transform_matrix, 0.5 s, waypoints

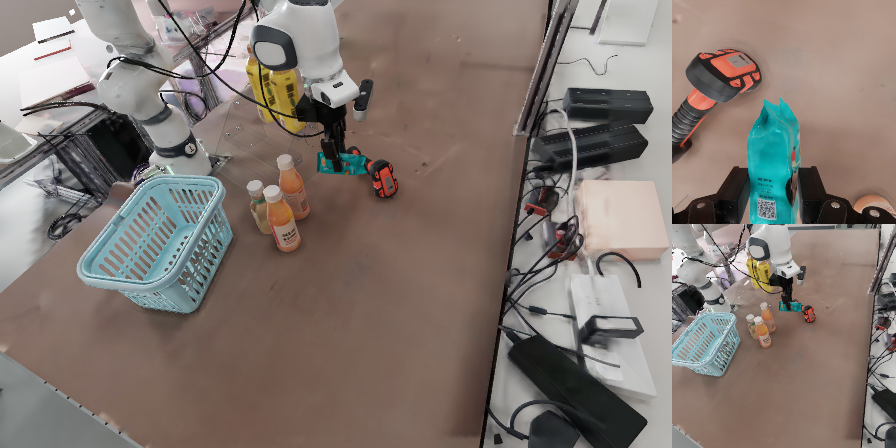R 563 10 172, 6 2 -100, 19 -98 -1, 36. Camera 874 -607 718, -33 57 -75, 92 38 -11
matrix: 0.980 0.190 0.061 0.563 0.189 -0.982 0.021 0.010 0.064 -0.009 -0.998 0.172; gripper: 0.036

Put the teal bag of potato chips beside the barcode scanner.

matrix: 0.980 0.189 0.069 0.574 0.188 -0.982 0.021 0.018 0.072 -0.008 -0.997 0.057; gripper: 0.035
